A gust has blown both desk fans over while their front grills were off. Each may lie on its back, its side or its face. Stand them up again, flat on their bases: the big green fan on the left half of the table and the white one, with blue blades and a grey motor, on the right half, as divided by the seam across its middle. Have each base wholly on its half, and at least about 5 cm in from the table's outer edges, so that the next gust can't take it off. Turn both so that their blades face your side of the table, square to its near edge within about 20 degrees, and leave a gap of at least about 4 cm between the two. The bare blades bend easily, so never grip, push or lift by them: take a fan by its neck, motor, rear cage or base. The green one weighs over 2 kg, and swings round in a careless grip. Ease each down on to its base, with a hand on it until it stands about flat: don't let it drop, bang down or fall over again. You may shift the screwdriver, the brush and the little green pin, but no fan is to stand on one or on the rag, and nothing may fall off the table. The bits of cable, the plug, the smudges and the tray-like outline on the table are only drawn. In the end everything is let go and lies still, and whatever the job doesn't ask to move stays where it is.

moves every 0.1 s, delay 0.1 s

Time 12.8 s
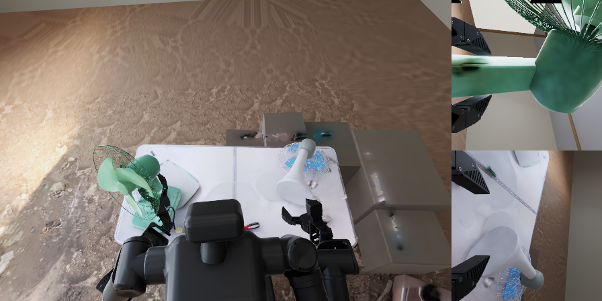C557 R569772360472557577594501533108e574723225 L402768395450468581585501553076e400763273

L491499525500487500490
L493498522500489500490
L496498513500494500490
L497499511500494501490
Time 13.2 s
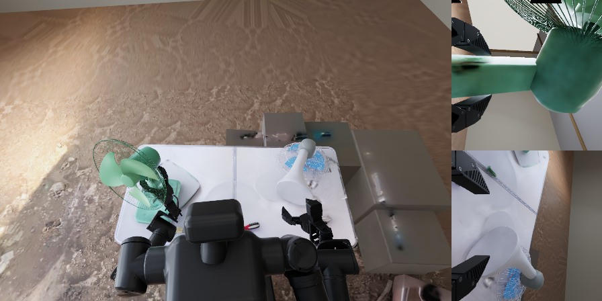C557 R569772360472557577594501533108e574723225 L399768403437468571575501566076e408767282

L498499511500492501490
L499499513500492500490
L499499509500495500490
L500500507500496500490
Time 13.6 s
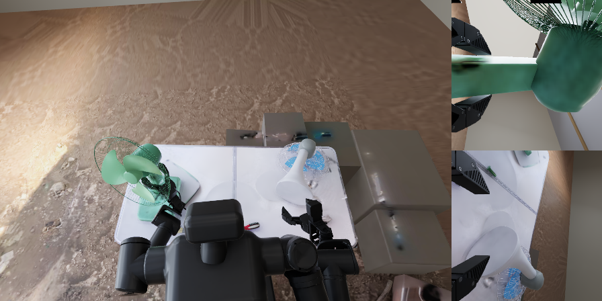C557 R569772360472557577594501533108e574723225 L398768406431468565568501573075e414768288

L501501506500494500490
L501501505500496500490
L501503504
L500505502
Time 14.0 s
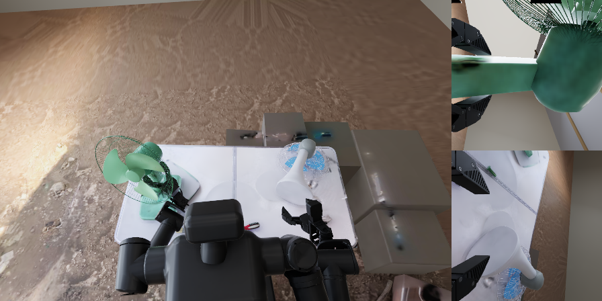C557 R569772360472557577594501533108e574723225 L399768407427467560563501578075e417768292

L500507502
L500508502
L500508502
L500507502
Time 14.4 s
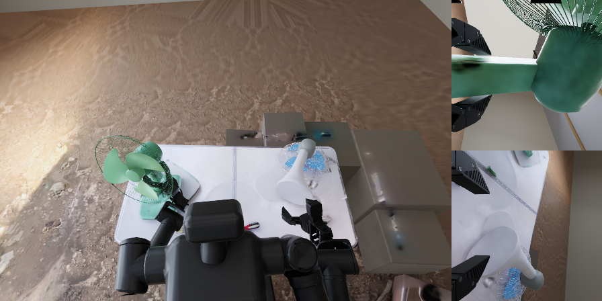C557 R569772360472557577594501533108e574723225 L399768407427466559563500577075e417768293

L500507502
L500507502
L500507501
L500507501
L500507502
L500507502
L500507501
L500507501
L500507502
L500507502
L500507502
L500507501498501499534
L500507501498501499534
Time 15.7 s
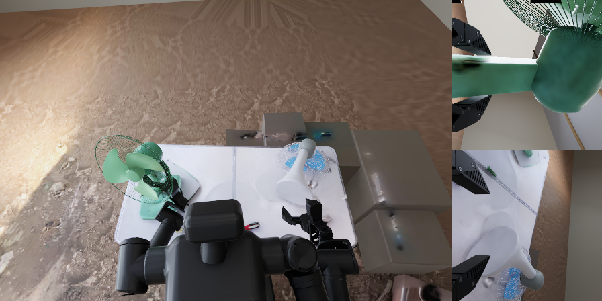C557 R569772360472557577594501533108e574723225 L398769407427466560563500577076e417768293

L501506501498500500531
L501501501499500500516
hold
L500498501
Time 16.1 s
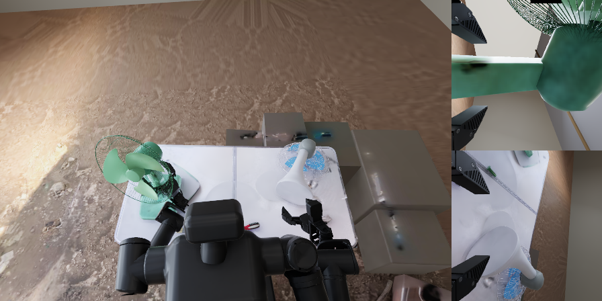C557 R569772360472557577594501533108e574723225 L399771407427468560563501577108e417768293

hold
hold
L501514502497507497500
L503528503494513493500
L503532500493514493500
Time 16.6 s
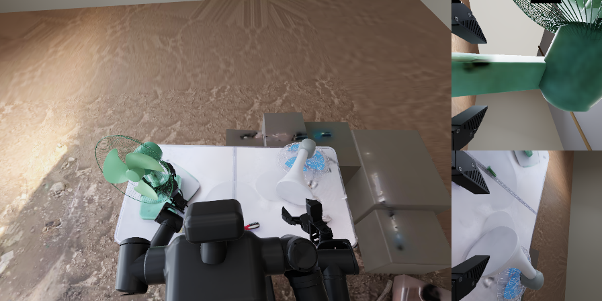C557 R569772360472557577594501533108e574723225 L399774408430472566568501573108e416768291

L505525501494512494500
L503520501495509495500
L503510500497505497500
L502508500498505498500
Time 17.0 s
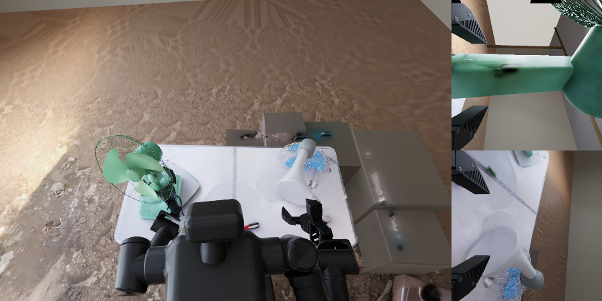C557 R569772360472557577594501533108e574723225 L400784409439484577578501562108e412768286

L503509502498506498500e490497498
L501511501497505499500e490497498
L502508501498505499500
L501506501499504499500
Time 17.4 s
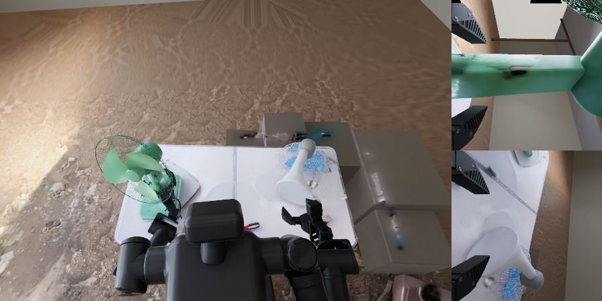C557 R569772360472557577594501533108e574723225 L400788409445488582583500556108e409767284

L501506501498503499500
L501507501498503499500
L501505501499503499500
L501505500499503499500
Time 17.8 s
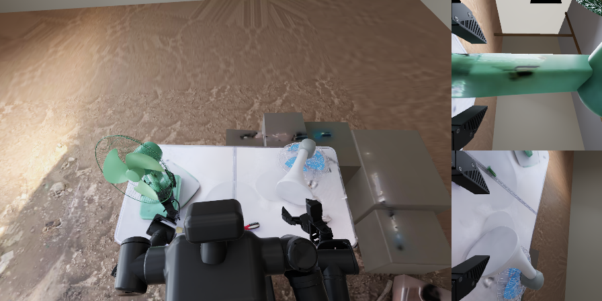C557 R569772360472557577594501533108e574723225 L401790410447490584585500553108e408767283

L500503500499502500460
L501501500500501500460
L501500500500500500460
L501500500500500500460
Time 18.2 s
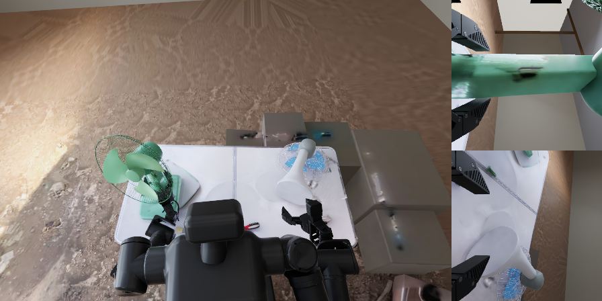C557 R569772360472557577594501533108e574723225 L401791410449491586586500551087e407767283

L501500501500500500460
L501500501500500500460
L501500500500500500460
hold
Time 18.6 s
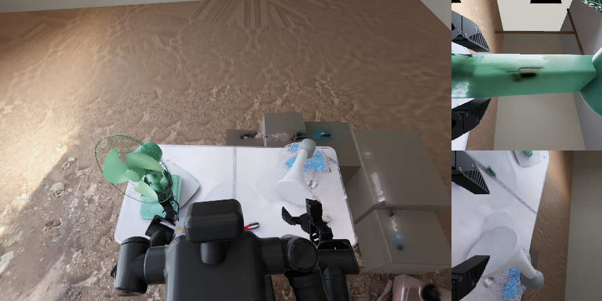C557 R569772360472557577594501533108e574723225 L401791410449491586586500551086e407767283

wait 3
L500496501500498500490
L500493501500496500490
L500493502500493500490
L499493503501491500490
L499494505501491500490
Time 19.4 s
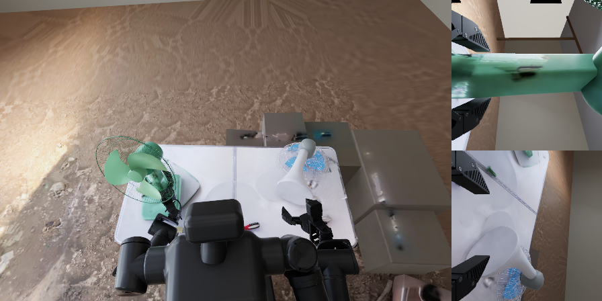C557 R569772360472557577594501533108e574723225 L401791409442493581582501558086e410767284

L498494504501491500490
L497495504502492500490
L497496503502494500490
L497499503501497500490
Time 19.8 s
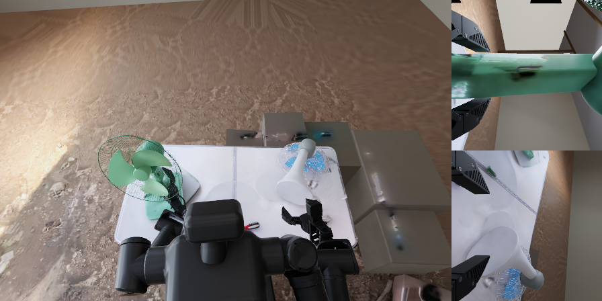C557 R569772360472557577594501533108e574723225 L401791410433492574574501567086e415768288

L498501502e496498509
L498503502e494497509
L499503502
L498503501
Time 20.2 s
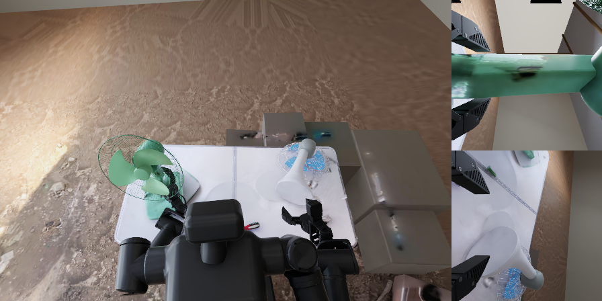C557 R569772360472557577594501533108e574723225 L401791410432491573573501568086e415768291

L498503501
L498503501
L498503501
L498503501
L498503501
L498503501
L498503501
L498503501
L498503500
L498503500
L498503501
L498503501
L499502501499500499523
L499501501499500499523
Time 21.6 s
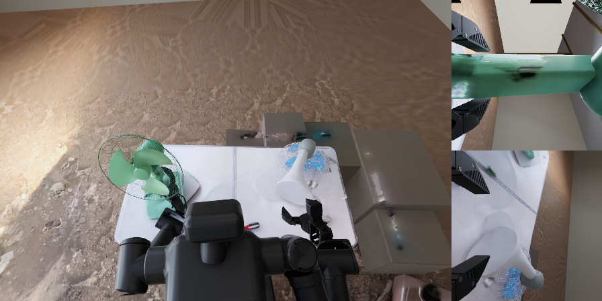C557 R569772360472557577594501533108e574723225 L401791410432491573573500568086e415768291

L501498502500500500521
L502495502501500500511
L508498493
L515499485e497501491
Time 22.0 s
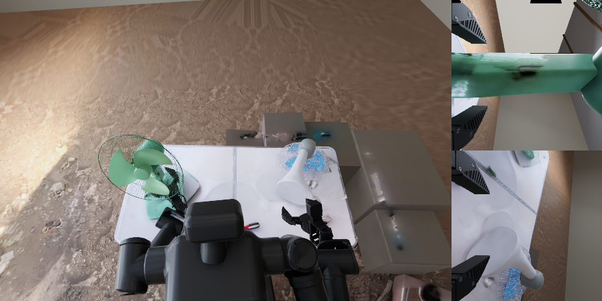C557 R569772360472557577594501533108e574723225 L401791410432491572573500569108e415768291

L523504477e500502485
L525504475
L525504474
L518503481
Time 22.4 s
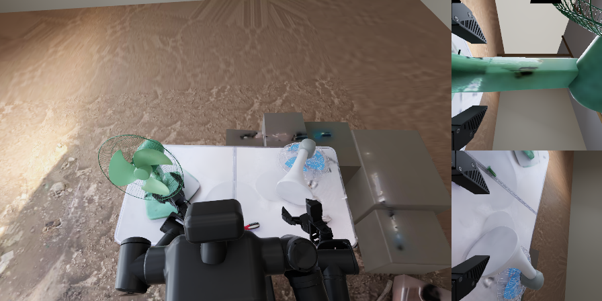C557 R569772360472557577594501533108e574723225 L411791400432491572573500569108e416769285

L515503485
L513502486
L513502487e509502486
L510502489e509502487
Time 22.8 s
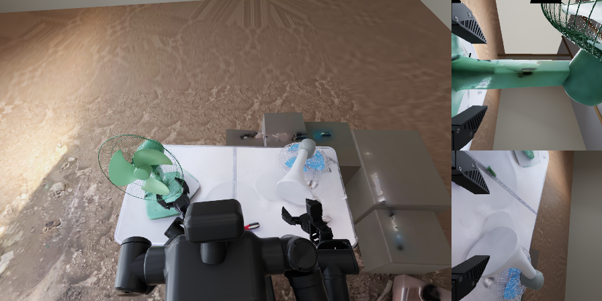C557 R569772360472557577594501533108e574723225 L416792395432491573573500568108e417769282

L506502490
L504501493
L504500495
L504500495
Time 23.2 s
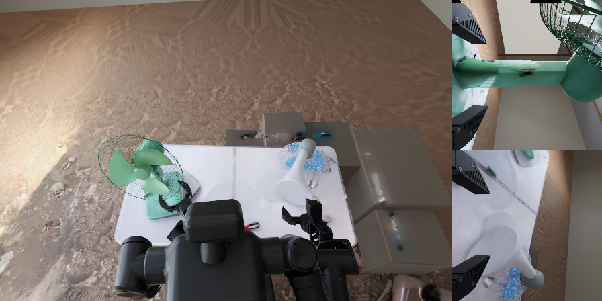C557 R569772360472557577594501533108e574723225 L419793392432491573573500569108e420770278

L504500495
L505501496
L505501496
L503501497
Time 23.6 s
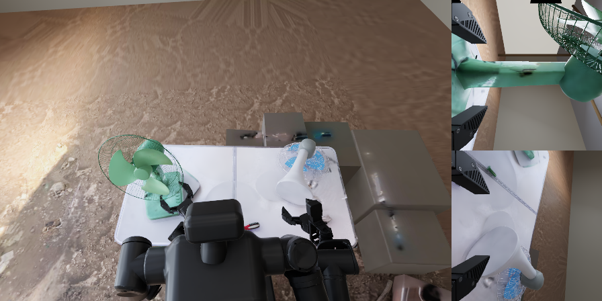C557 R569772360472557577594501533108e574723225 L421793390432491573573500569108e421770277

L501501498e504500495
Le504500496
hold
L498499500
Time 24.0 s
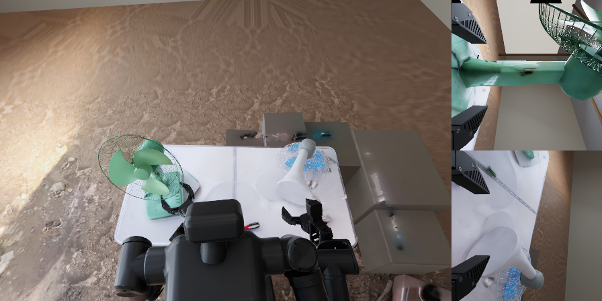C557 R569772360472557577594501533108e574723225 L422793389432491573573500568108e422770276

hold
hold
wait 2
R504499512499502499500
R508498525498504497500
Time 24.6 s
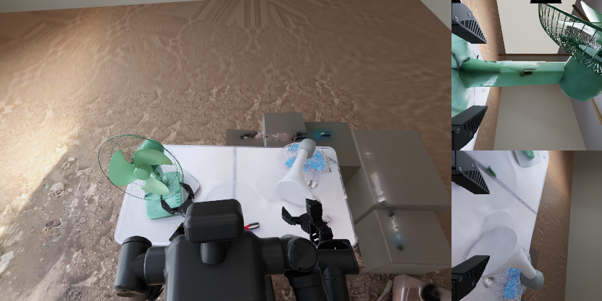C557 R569773360473558577595501532108e575724226 L421793389432491573573500568108e422770276

R509493536498504497500e541526539
R509492538498504497500e542526547
R512494538498504496500
R507494526500503498500
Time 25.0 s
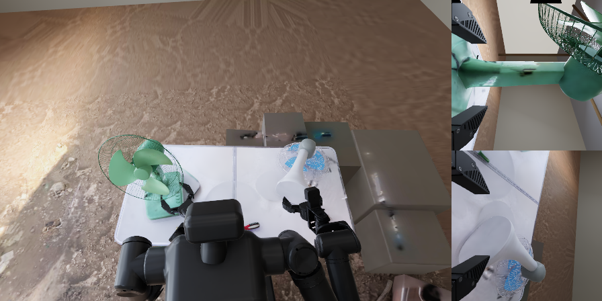C557 R573773372481563575597499525108e587734240 L421793389432491573573500568108e422770276

R508495527499503499500
R512500530496505499500
R514495539498505499500
R508494527500503500500e515506536
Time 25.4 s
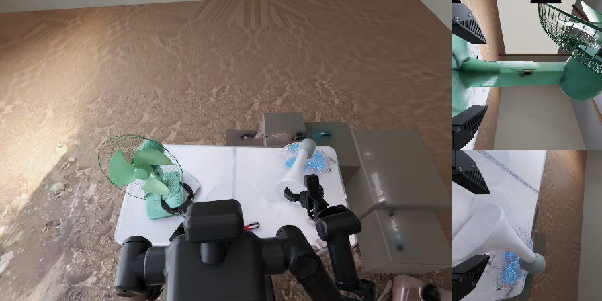C557 R579773385489567573598497518108e594744260 L421793389432491573573500568108e422770276

R509497524498504501500e517500534
R516503526494506501500
R519501534495506502500
R511497525498503502500e514493530
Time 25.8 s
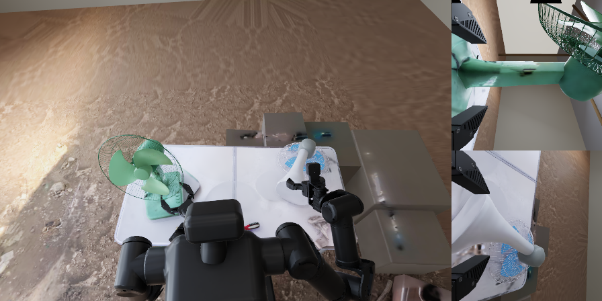C557 R584773393493571570599499511108e598746275 L421793389432491573573500568108e422770276

R512501522496505503500e518486528
R519508523491507505500
R520507525491507505500
R519503526491509506500
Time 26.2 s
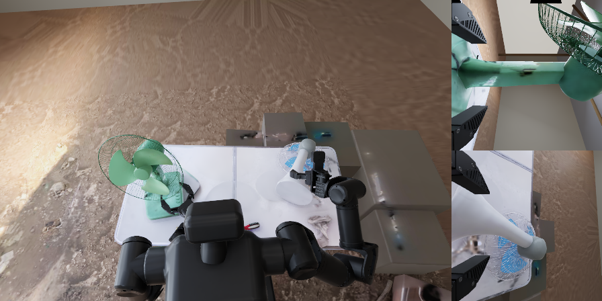C557 R590775403494576564600505503108e604742289 L421793389432491573573500568108e422770276

R518505525488511507500e522466537
R515503525487513507500e525457536
R516504520486514503500
R505502520487513503500
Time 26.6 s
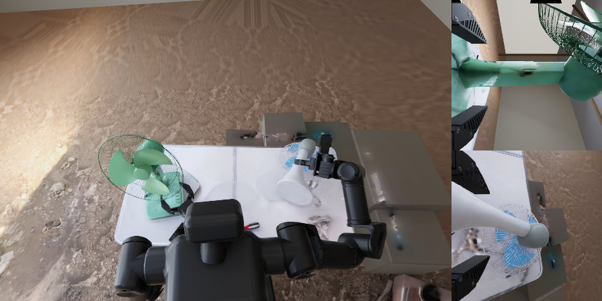C557 R596776412497586552598513484108e610731305 L421793389432491573573500568108e422770276

R502497521490511501500
R500495518493508500500
R498495515495507500500
R496496512497506500500
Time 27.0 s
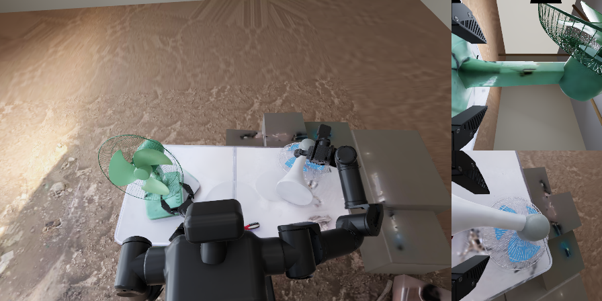C557 R597776418503592539594511468108e609725319 L421793389432491573573500568108e422770276

R495497510497505500500
R496497508497504500500
R496497508498503500500e499491510
R497498507499503500500e501490507
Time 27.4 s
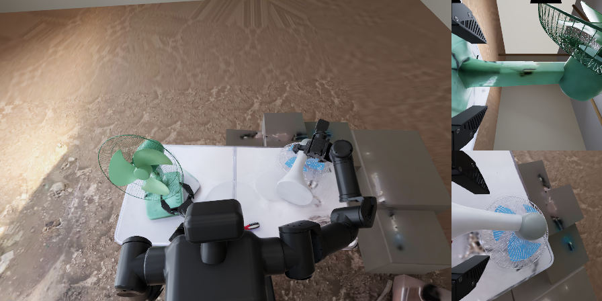C557 R596775422505594535592509461108e605724325 L421793389432491573573500568108e422770276

R500498505498503499500
R499498505497503500500
R497498505
R498499503e503493501
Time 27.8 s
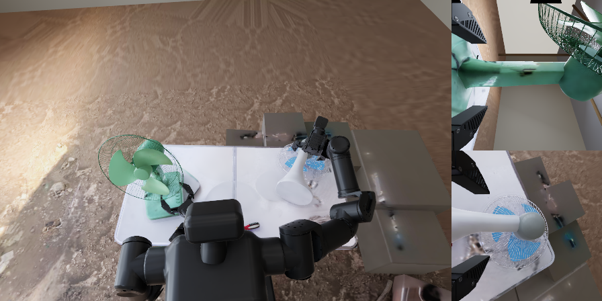C557 R596775424507594532590508457108e605722328 L421793389432491573573500568108e422770276

Re504494498
R502500499
hold
hold
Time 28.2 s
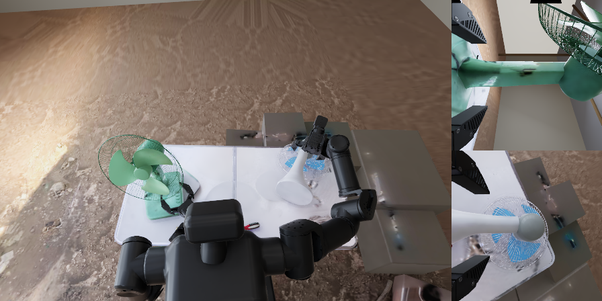C557 R595774424507595532590508457108e605720329 L421793389432491573573500568108e422770276

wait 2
R501512504500500499500
R502525509
R500534510499499499500
R501535511
R500528509
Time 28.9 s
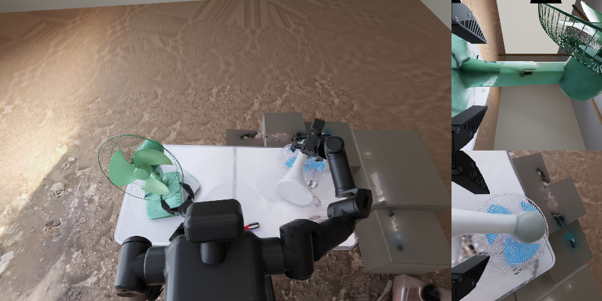C557 R596784428508594532590506458108e602722331 L421793389432491573573500568108e422770276

R501525507
R501522508
R501521506
R500516505
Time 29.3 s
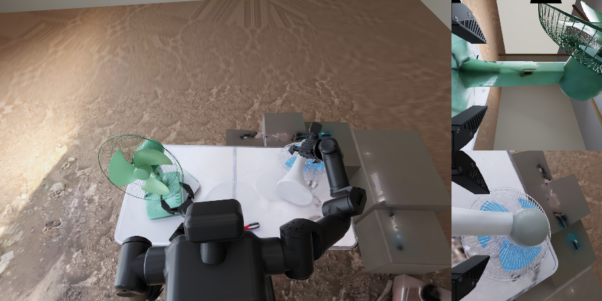C557 R597794431508594532590506458108e599724333 L421793389432491573573500568108e422770276

R500513504
R500510504
R500508504
R500507503
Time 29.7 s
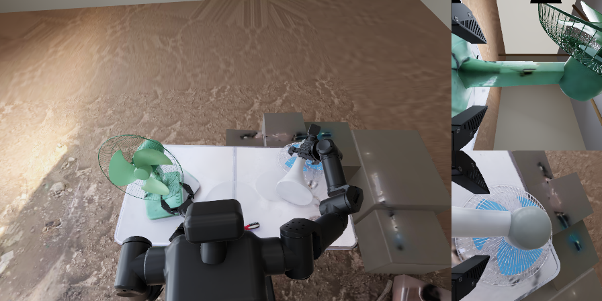C557 R598799433508594532590506458108e597725335 L421793389432491573573500568108e422770276

R500506503
R500506502
R500505502
R500506502
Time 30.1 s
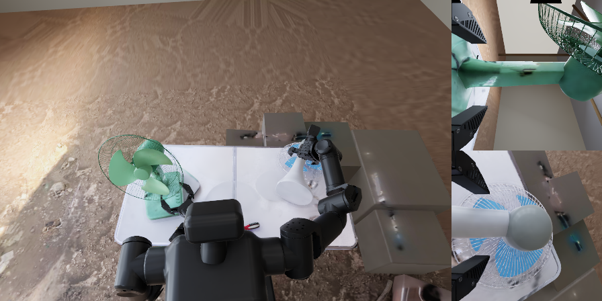C557 R598802433508594532590506458108e596725336 L421793389432491573573500568108e422770276

R499504502
R499501501500500499460
R499500501500500499460
R499500501500500500460
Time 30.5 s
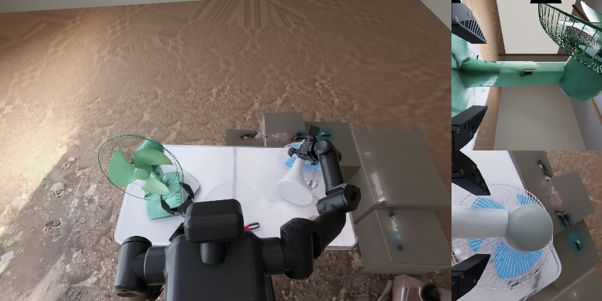C557 R598803434509594532590506458097e595725337 L421793389432491573573500568108e422770276

R499501500500500500460
R500500500500500500460
R499500501500500500460
R499500501500500500460
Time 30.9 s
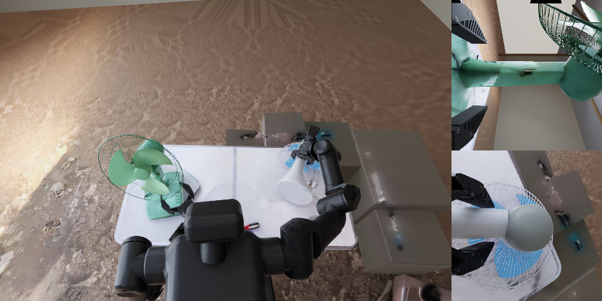C557 R598803434509594532590506457067e595725337 L421793389432491573573500568108e422770276

R499500500500500500460
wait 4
R499495499502500499490
R498490497504500498490
R498483495508500497490
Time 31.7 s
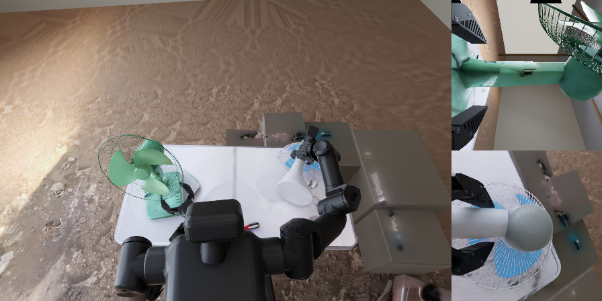C557 R597803433510594533590505458067e597726334 L421793389432491573573500568108e422770276

R499477495511501496490
R498471493513501495490
R496467491515501494490
R494465491517501493490
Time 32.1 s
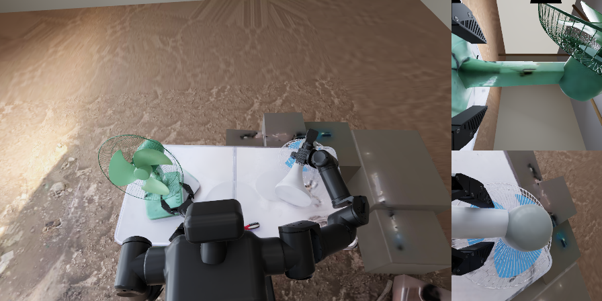C557 R596795430517588545590505457067e604728322 L421793389432491573573500568108e422770276

R493465490518500492490
R491467490518500491490
R491468489518501491490e506506470
R489470489518501491490e501510472
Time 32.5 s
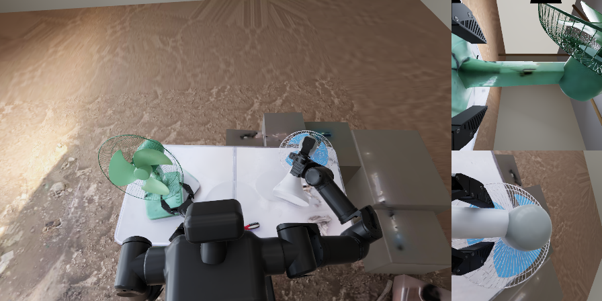C557 R593783425526572564590505458067e611728308 L421793389432491573573500568108e422770276

R488472489518501492490
R486474487518501492490
R485477485517501492490
R483481482517501492490
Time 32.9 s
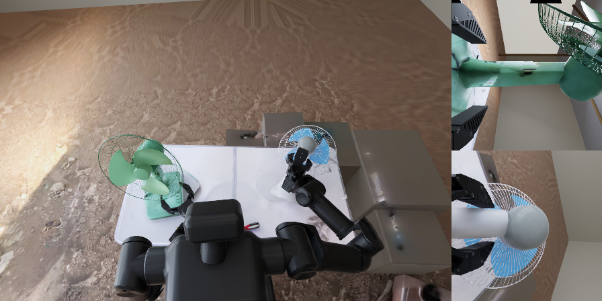C557 R588774420536551579590504457066e610733297 L421793389432491573573500568108e422770276

R482483480517500492490
R480487475517500492490
R480491472516501492490e483521474
R479496469515501493490e480522472
